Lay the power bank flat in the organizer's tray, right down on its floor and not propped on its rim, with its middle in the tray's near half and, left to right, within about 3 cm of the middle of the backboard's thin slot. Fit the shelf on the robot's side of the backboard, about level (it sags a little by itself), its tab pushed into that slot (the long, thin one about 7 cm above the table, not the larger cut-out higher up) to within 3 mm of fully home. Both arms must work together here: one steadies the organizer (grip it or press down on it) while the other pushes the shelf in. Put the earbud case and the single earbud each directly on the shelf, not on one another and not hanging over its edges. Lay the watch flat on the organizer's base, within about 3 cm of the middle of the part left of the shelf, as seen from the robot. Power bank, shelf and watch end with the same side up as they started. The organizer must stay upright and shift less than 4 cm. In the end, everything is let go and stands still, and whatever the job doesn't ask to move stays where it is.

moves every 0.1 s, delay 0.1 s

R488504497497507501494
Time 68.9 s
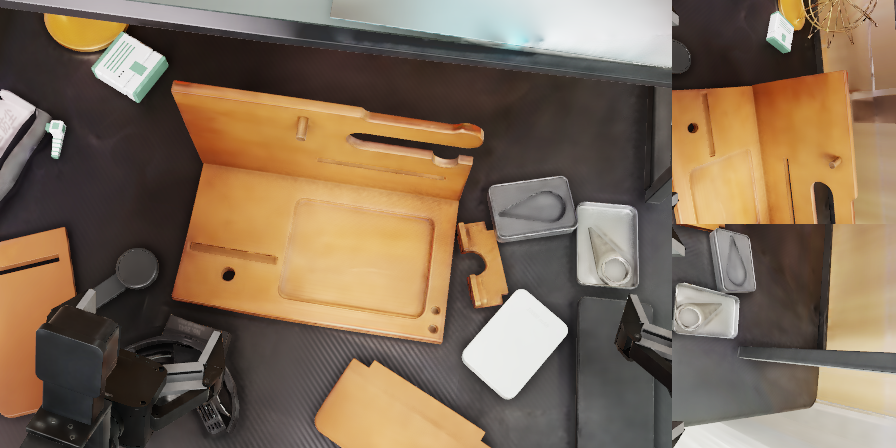C572 R578682293501559581600501498107e568638166 L463678289525555580595502469107e422619169

R475509493495513502495
R464509493495515504491e468501503
R466510491494515504494e484501503
R466510492493514503492
R466511492493514503494
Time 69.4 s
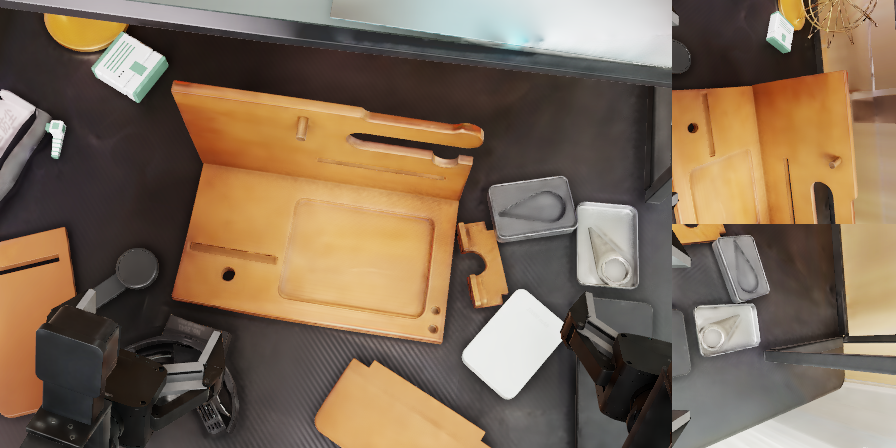C572 R566687288521568570595502470096e558639168 L463678289525555580595502469107e422619169

R465510494494515504492e500505510
R467510493494515503494e502506512
R479506497497507501500
R480506498498505502494
R482507496496509501495e499504511
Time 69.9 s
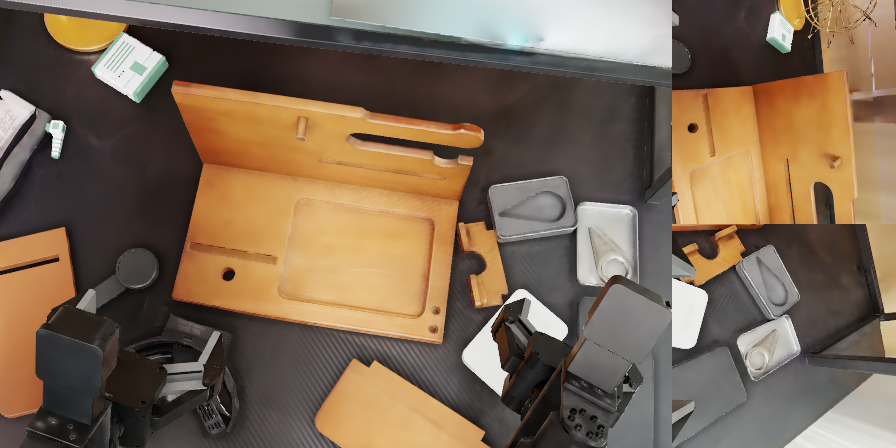C572 R554691285532574559587502451087e556641172 L463678289525555580595502469107e422619169

R477507496496509502500e501506513
R487503500499504501500
R489503499499503501495
R490503498498505501495e503503508
R488503498498504501500e505504510
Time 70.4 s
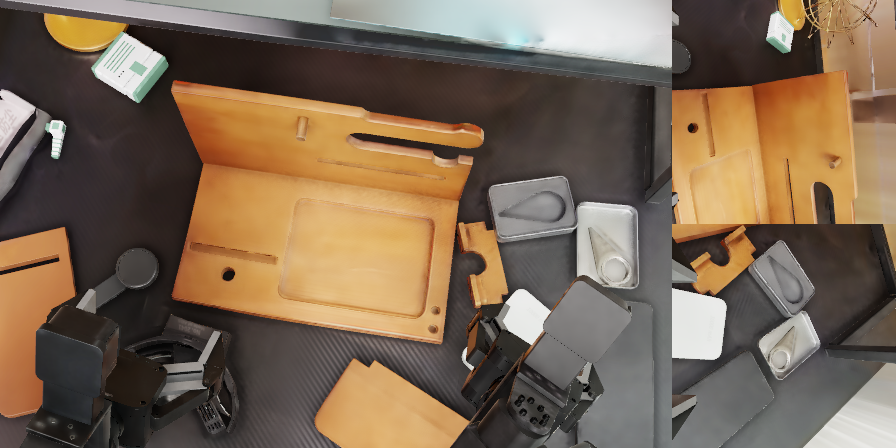C572 R546693283538578550579501439079e556642176 L463678289525555580595502469107e422619169

R492502500499503500500
R492503499499503501500
R491502499498503501500e506504509
R492502498498504501500e511505512
R494501501
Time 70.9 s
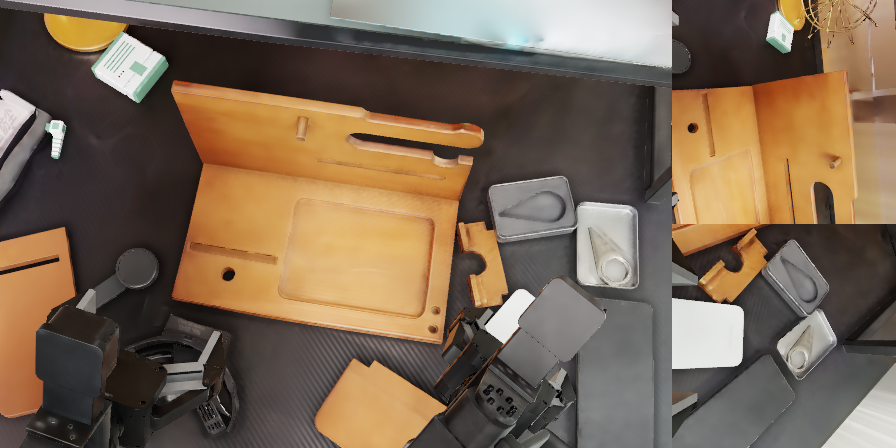C572 R543694282540580545575500434078e556644179 L463678289525555580595502469107e422619169

R496501501
hold
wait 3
R503509504500501500500
R507518507
R506518505e514504511
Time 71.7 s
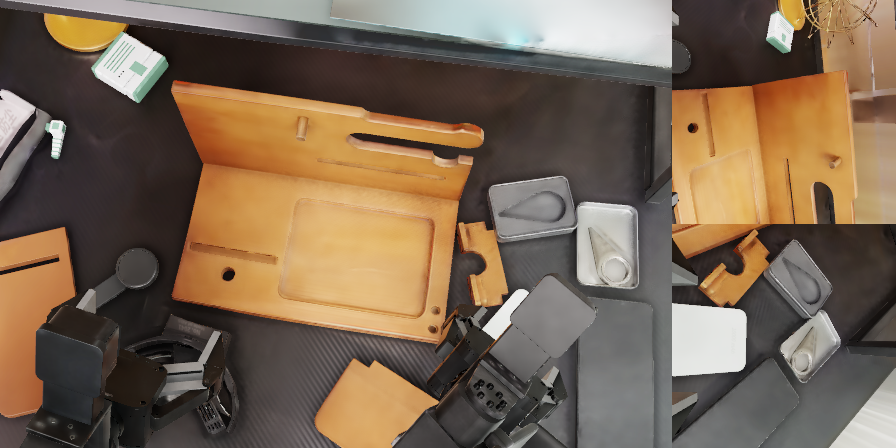C572 R542697283540580545574500433078e558644182 L463678289525555580595502469107e422619169

R504515503e517504511
R501513502
R499513501
R499508500500500500468
R500502500500500500468e507501504
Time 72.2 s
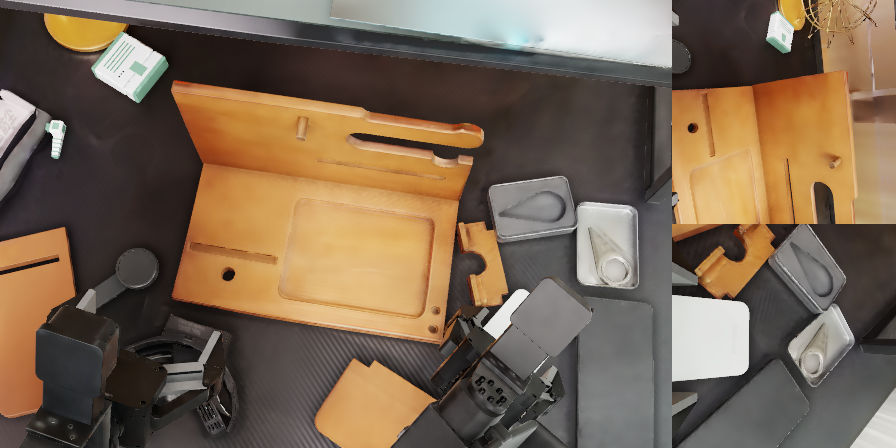C572 R544704284541580544574500433074e562645185 L463678289525555580595502469107e422619169

R499499501500500500478e507501504
R501500501500500499484
R500500500501500500484
R499500500501500500484
R500490499
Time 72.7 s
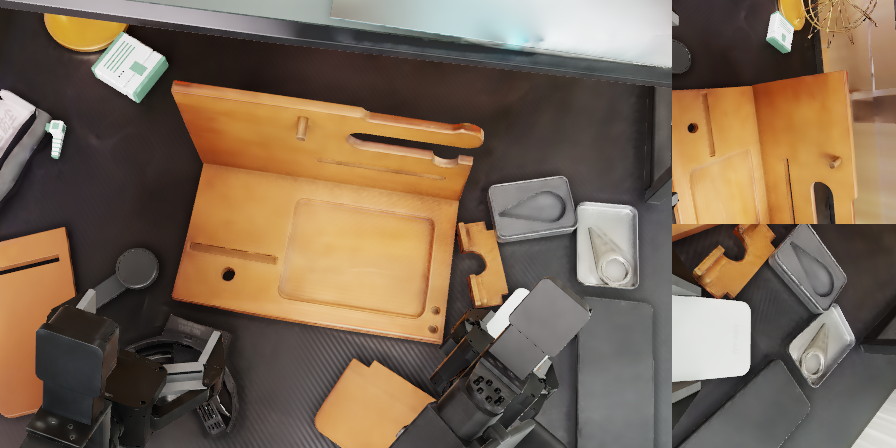C572 R544705284541580545574500432064e563646186 L463678289525555580595502469107e422619169

R500480500
R499470501
R500467501
R500479501e507500503
R500493501e506500503
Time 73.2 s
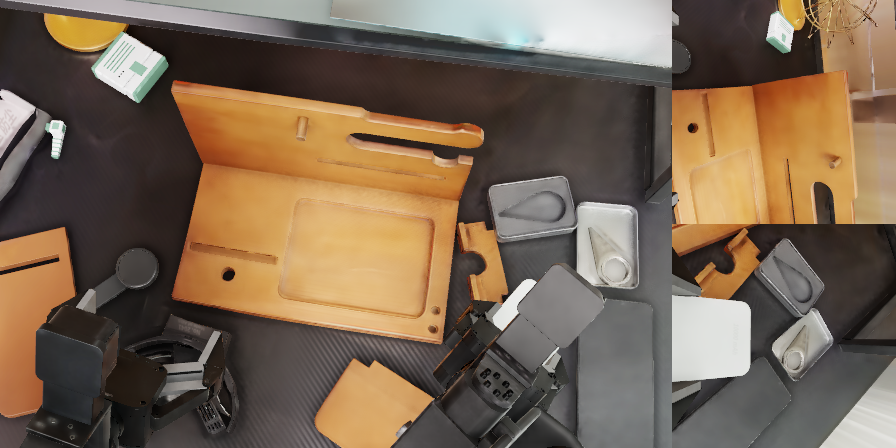C572 R543693284541580544573500432064e564646186 L463678289525555580595502469107e422619169

hold
hold
hold
hold
hold
hold
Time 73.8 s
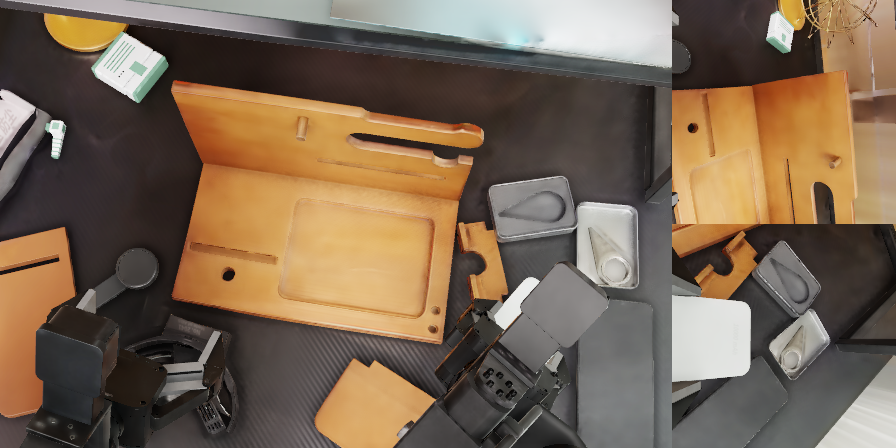C572 R543693284541580545574500432064e566646186 L463678289525555580595502469107e422619169

R496500503500492500490
R491501506500483500490
R490500508500480500490
R489499508500481500490
R489498508501481499490
R489499508501481499490
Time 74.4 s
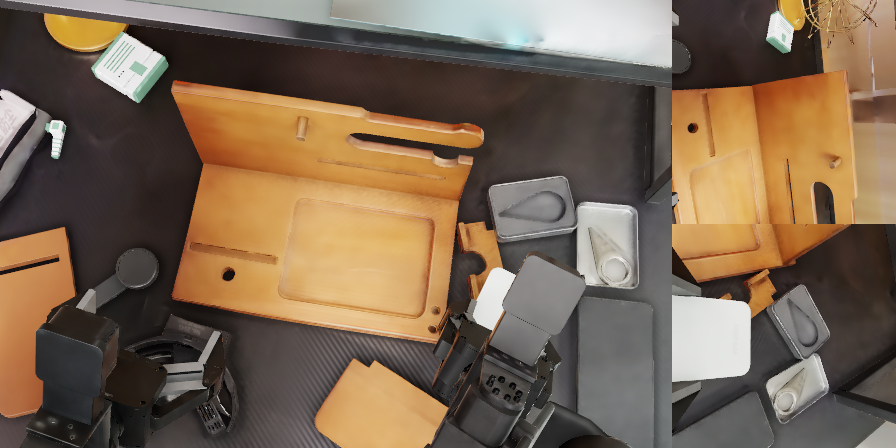C572 R538694287526580554590500457064e575645189 L463678289525555580595502469107e422619169

R490499508500481500490
R490499508500481500490
R490498509501481500490
R489499508501480500490
R489499509501480500490
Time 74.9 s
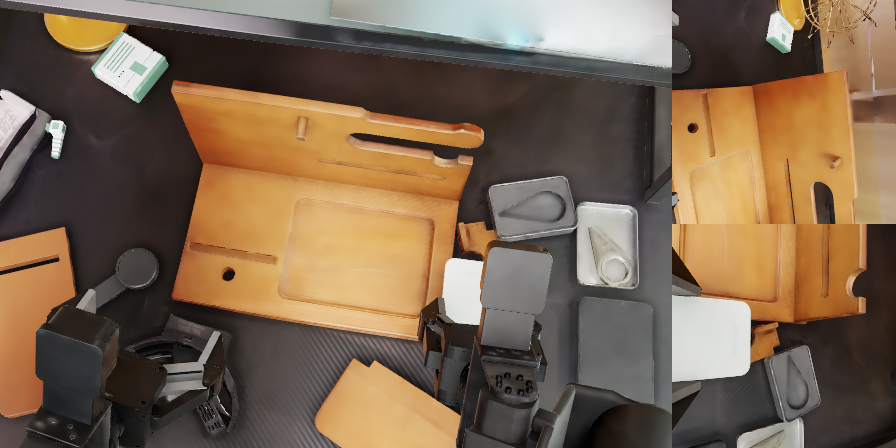C572 R531694291503580560600500495064e587643198 L463678289525555580595502469107e422619169

R489499509501481499490
R490499508501481499490
R490500507500481500490
R491500508500481499490
R490499509501481499490
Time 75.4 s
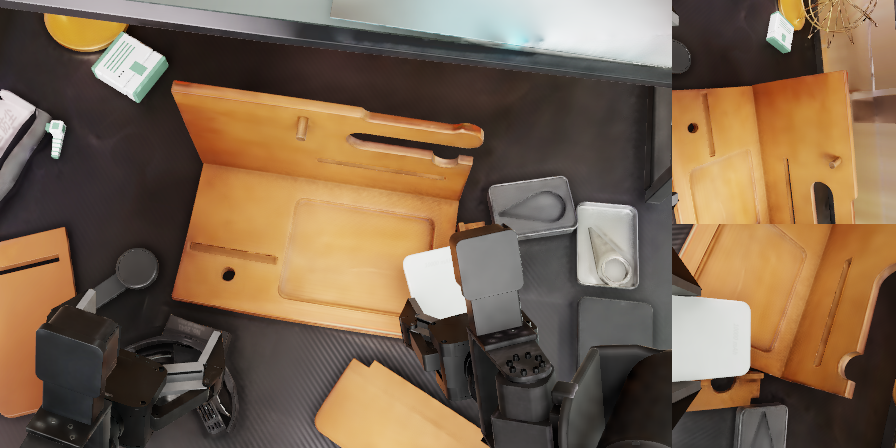C572 R526695293483580558596501527064e595640207 L463678289525555580595502469107e422619169

R490499509501481499490
R491500508500481499490
R490500508500481500490
R490500509501480500490e507489524
R491500508501480499490e506489524
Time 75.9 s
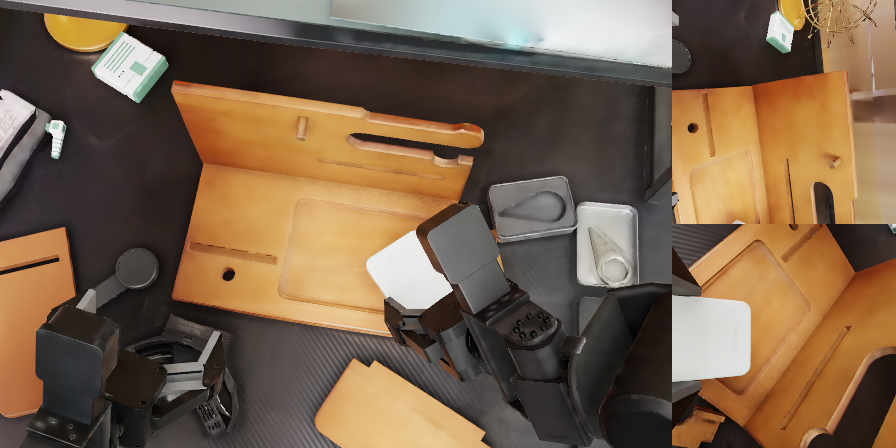C572 R519695297462580547578501562064e602634221 L463678289525555580595502469107e422619169

R490500507500481499490
R490500508501481499490
R491500509501481499490
R491501508500481499490
R490500509501481500490
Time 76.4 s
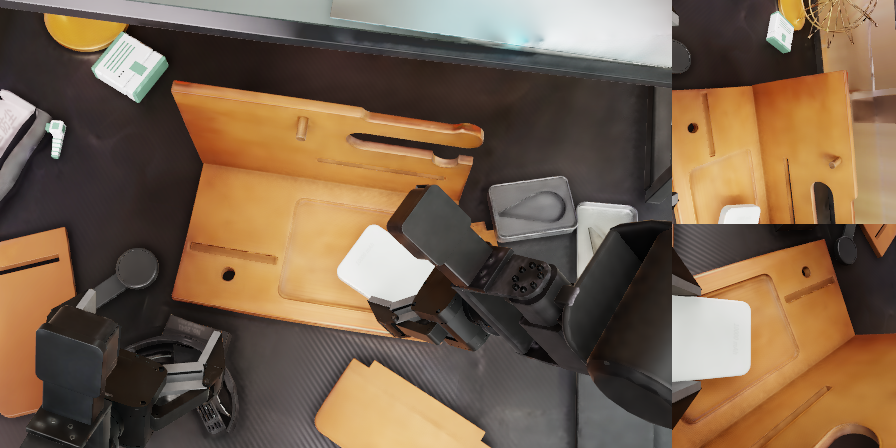C572 R514696299449580532554500584064e603628233 L463678289525555580595502469107e422619169

R489500509501481500490
R489501507500481499490
R489505507500481499490
R490507508501483500490
R495506506501489500490
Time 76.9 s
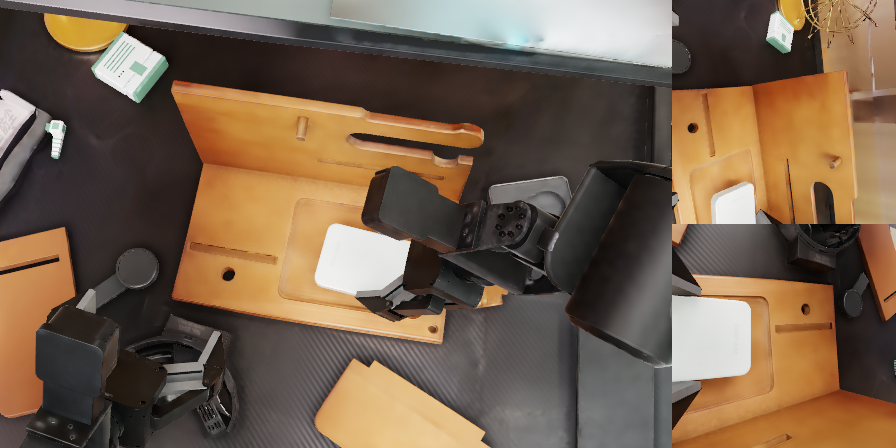C572 R508697302441580513522500598064e601621244 L463678289525555580595502469107e422619169

R499507503500496499490
R499507501
R498507500
R498507499
R498508498499499501490
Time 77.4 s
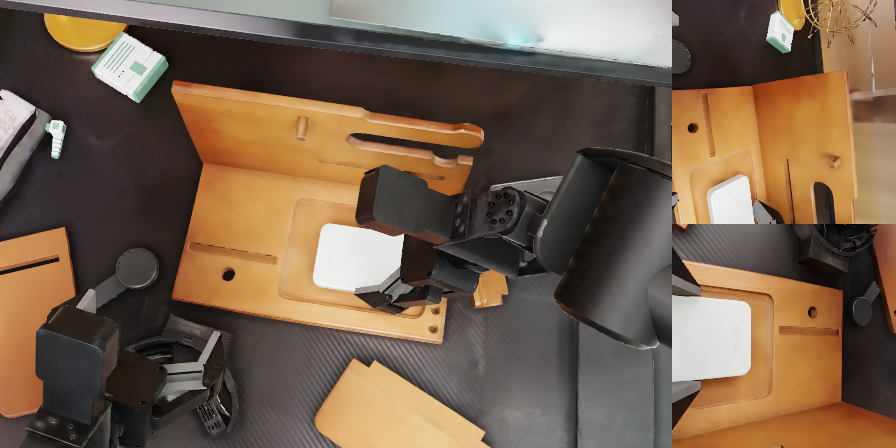C572 R508701304441580510516499599064e598621247 L463678289525555580595502469107e422619169

R498508498
R499506499
R498502498
R497500498
R498500498
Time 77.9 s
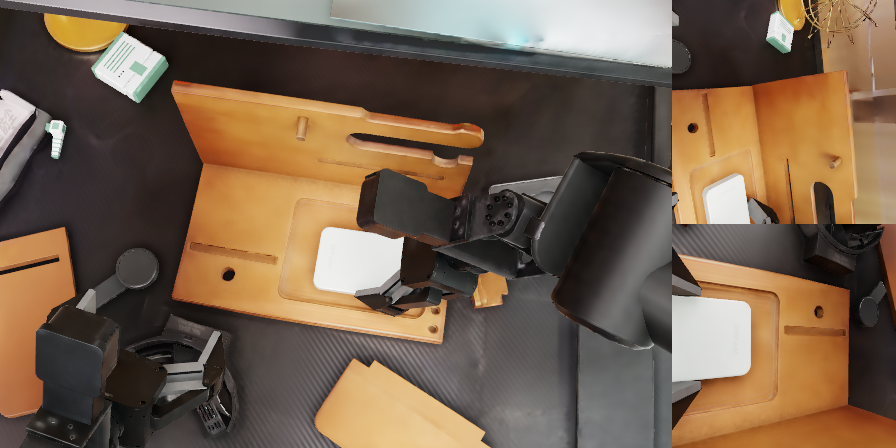C572 R507703304441580509515500599064e597622247 L463678289525555580595502469107e422619169

R498500498
R498500498
R498500499
hold
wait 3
R500500500500500500514 L508500496499508502500
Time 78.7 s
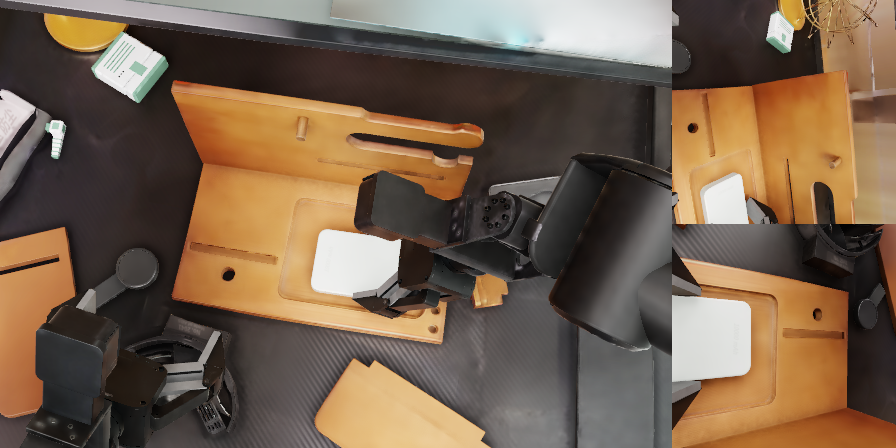C572 R507703303441580509515500599064e597622247 L463678289525555580595502469107e421619170

R500500500500500500511 L517500493498516504500
R503485500501500500508 L520499492498518505500
R507471499 L520499492499518505500
R506476502 L513498496500511503500
R512483498508500498500 L514499496499512504500
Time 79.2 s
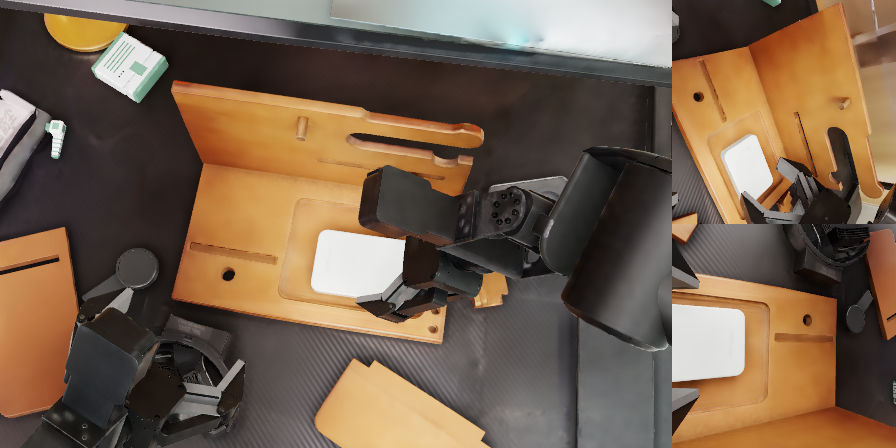C572 R508697303440580509514500599074e601620246 L470679286540559570584507446107e412618176

R518486490515500497500 L519500493498516505500
R522491484518500497493 L521498493499519505500
R520497481517499497493 L521498492499519505500
R519499480517499497491 L521498493499519505500
R519498481518500497495 L522498493498519505500
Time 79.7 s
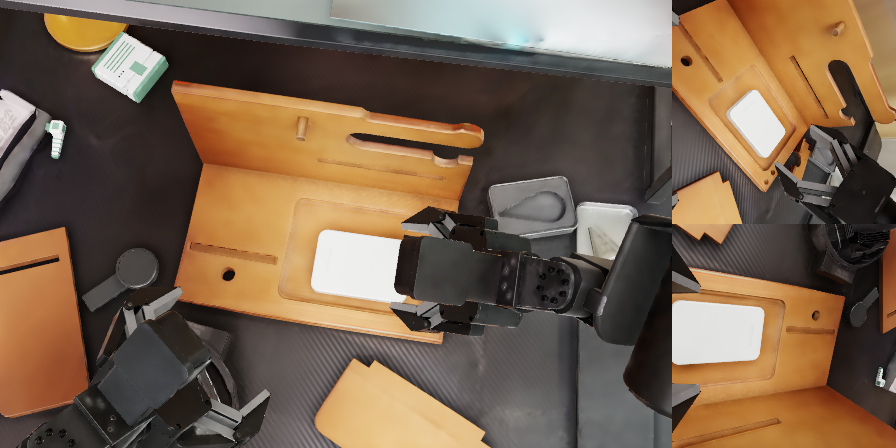C572 R517690299444575535514466593066e614616236 L481679281554566551561511422107e401618189

R519499479517500497493 L521498493498519505500
R519499480517499497495 L521498493499519504500
R520500481517499497494e515497470 L521500493499519505500
R520500480517500497500e513498470 L520501493499519505500
R520500479517501497493 L519502494499519505500
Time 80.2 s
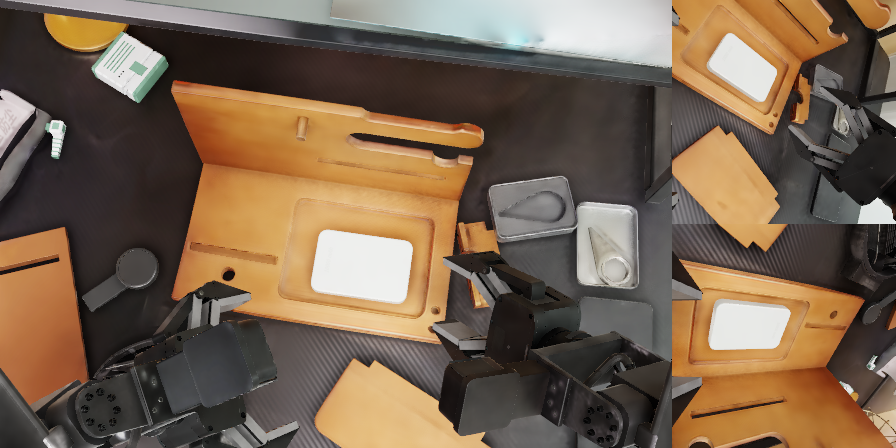C572 R527687292447561560511435575057e622614223 L491679276562573528530511405107e395620208

R519500480517500497495 L517505494499518505500
R519501481517500497493 L517507495499518505500
R520501481517500497500 L517509495499519506500
R521501481517500497494 L516511495499519506500
R522501481517500496500 L516512495498519505500
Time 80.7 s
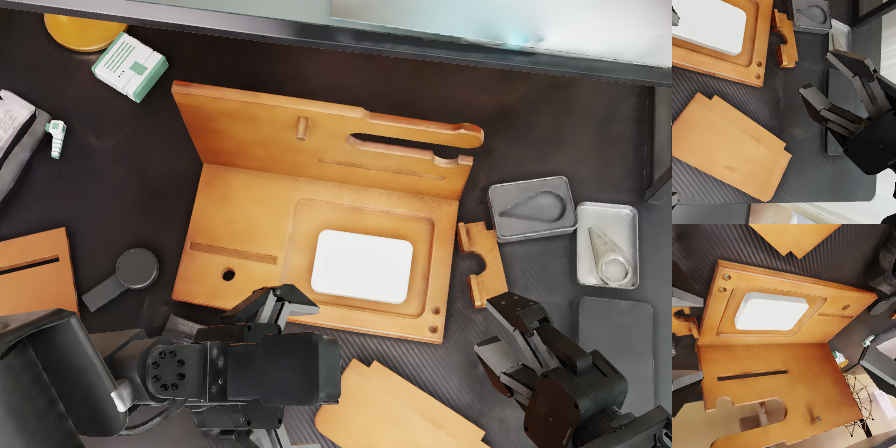C572 R537684285449538578508412548048e626612212 L500684272560580504495509401107e397624226

R521502481517500496494 L515513496498518505500
R521502482517500497495 L515513496499518505500
R514504488509500498500 L510508498500511503500
R512503489507501497495 L509507499500509502495
R512498490511500498500 L509509497499511503495
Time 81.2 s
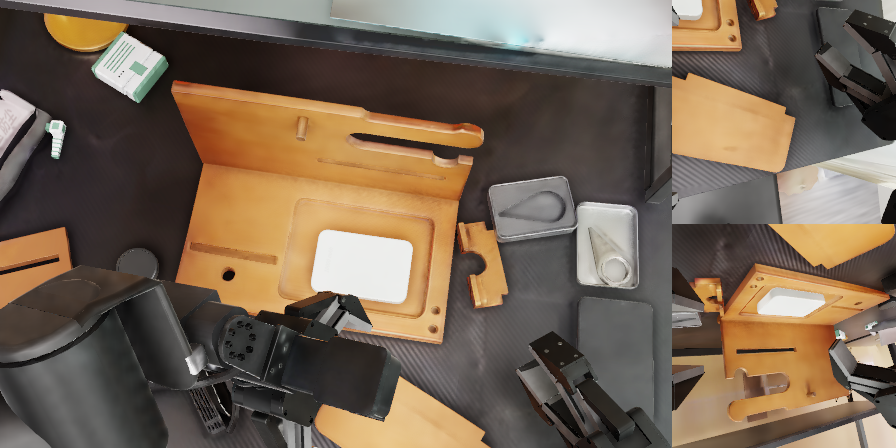C572 R544683279450520585504403525041e627612207 L505689270554584488470506405106e403627238

R513502488510500498500 L509509497499511503500
R509503493506500498500 L505505499499507502500
R507502494505500498500 L504504500500505502500
R506500495506500499500 L505504499500506502500
R507501494505500499500 L506504498499506501500
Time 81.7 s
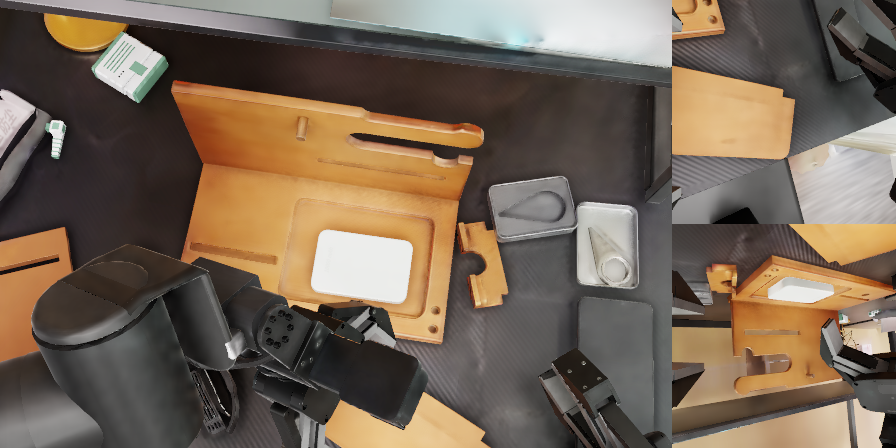C572 R549682276451508587502401510038e627613205 L508692268547586479457502410102e408629243

R506500494505500498500 L505505499500506501500
R507500494506501498500e498503493 L504505499500506502500
R507501493506500499500 L504504498499506502500
R505502495503500499500 L503503500500504501500
R503501498 L502502501
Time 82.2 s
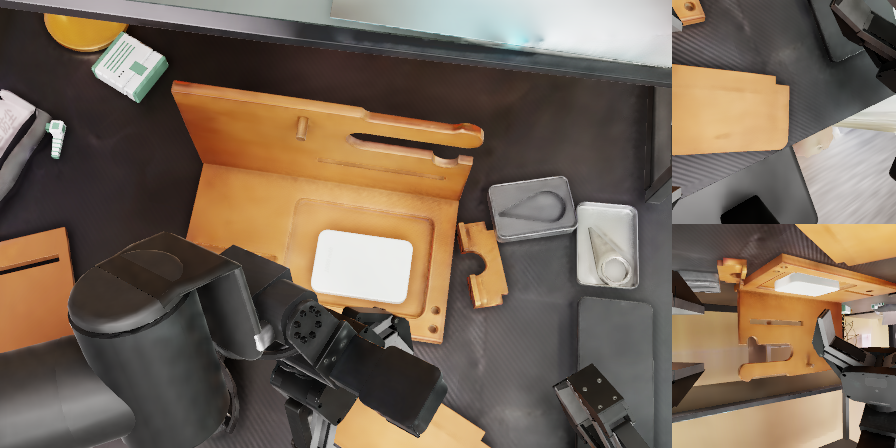C572 R552682273451500587500400500038e626614204 L510694267543587474447500415102e411631247

hold
hold
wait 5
L505512495
L511525490
L509527489
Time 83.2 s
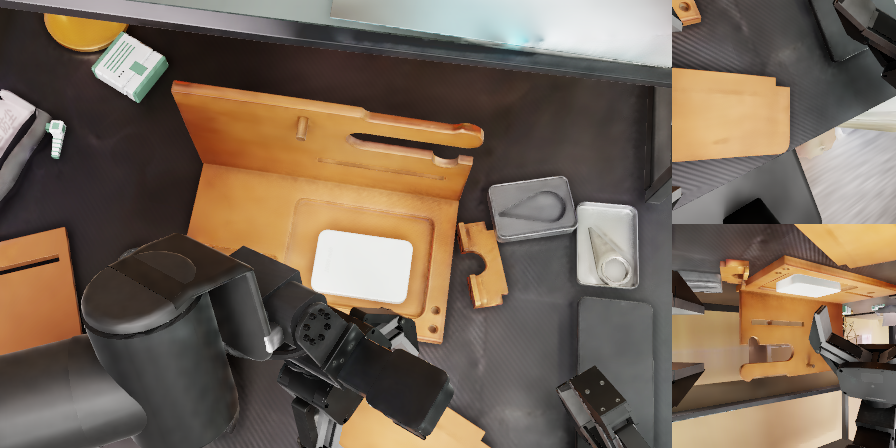C572 R552682273451500587500400500038e626614203 L513699267543587474447501415102e413632247

L505524492
L501520497
L500518497
L499511498499501500467
L500504498499501500467
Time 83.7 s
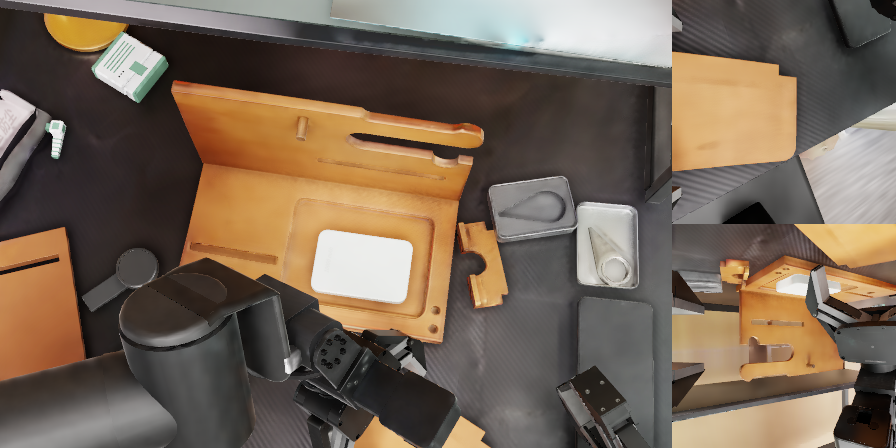C572 R552682273451500587500400500038e626614203 L514708265542587474446501416099e417635246

L500501499500500500474
L500500500500500500483
L500500500500500500483
L500500500500500500483
L499483501500499500490
L499466503500498500490
L496467516500493499490
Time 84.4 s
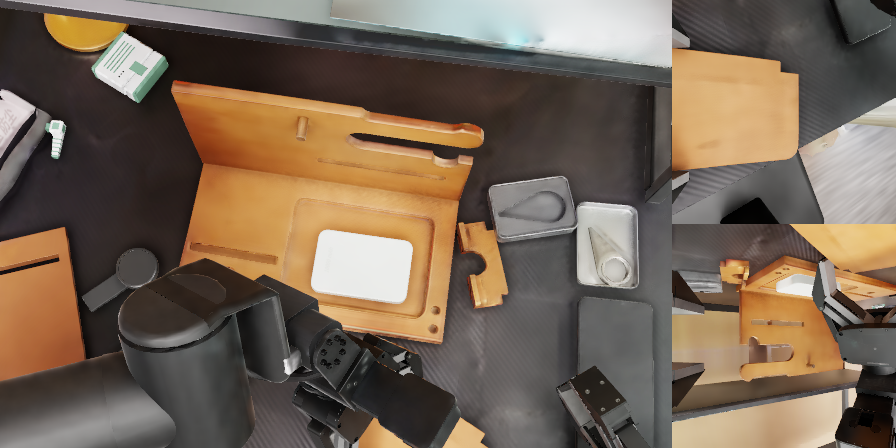C572 R552682273451500587500400500038e626614203 L514704264542587473447499415087e416634246

L491477528501487499490
L490487525501488500490
L492490522500489500490
L491491524500488500490
L491492524501489499490
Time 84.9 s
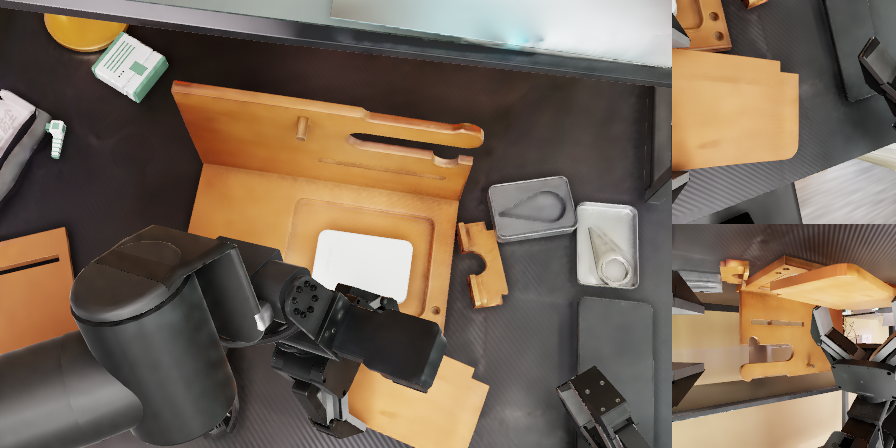C572 R552682273451500587500400500038e626614203 L510695276546587482464500407087e413632245

L495495513500494499490
L495496510500494500490
L495496512500494500490
L496495512500494500490
L496497510500495500490
